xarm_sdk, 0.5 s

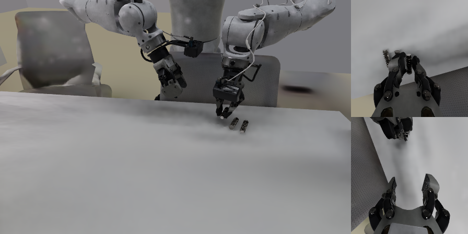R 370 -30 105, 16 54 -83, 96 -28 0, 72. L 391 114 42, 23 -10 -97, -40 -92 0, 15. Camera 992 -5 417, -83 -5 -55, -8 100 2
right.set_servo_cartesian([370.4, -30.3, 104.8, 179.7, -34.1, 73.8])
right.set_gripper_position(506)
left.set_servo_cartesian([390.9, 113.6, 42.1, 179.9, -14.6, -23.7])
left.set_gripper_position(105)

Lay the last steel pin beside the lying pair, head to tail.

right.set_servo_cartesian([370.5, -30.3, 104.9, 179.7, -34.1, 73.8])
right.set_gripper_position(513)
left.set_servo_cartesian([392.5, 114.3, 37.5, 179.9, -15.9, -23.6])
left.set_gripper_position(62)
